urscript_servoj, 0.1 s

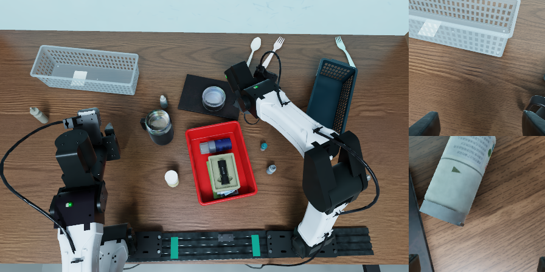R joints 27 111 82 -44 29 49, 416 -138 107, 45 -32 -84, -48 -87 7, 69. L joints 8 43 42 -32 -1 0, 269 292 241, 83 15 -53, 17 -99 -1, 50. Camera 4 45 891, 36 -2 -93, -1 -100 2
servoj([0.4630, 1.9433, 1.4378, -0.7710, 0.5008, 0.8536]) # right
rq_move(65) # right
servoj([0.1393, 0.7511, 0.7249, -0.5566, -0.0156, -0.0067]) # left
rq_move(118) # left

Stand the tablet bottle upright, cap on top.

servoj([0.5244, 2.1473, 1.6975, -0.8789, 0.7741, 1.2574]) # right
rq_move(64) # right
